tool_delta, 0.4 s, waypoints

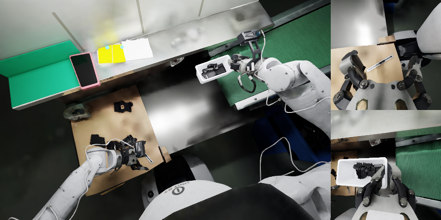R 278 576 375, -36 67 65, 92 16 35, 5. L -96 817 -17, 77 63 9, 21 -12 -97, 120. Camera 928, 0 96 26, 100 0 0

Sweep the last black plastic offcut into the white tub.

R573518470499500501495 L500500500
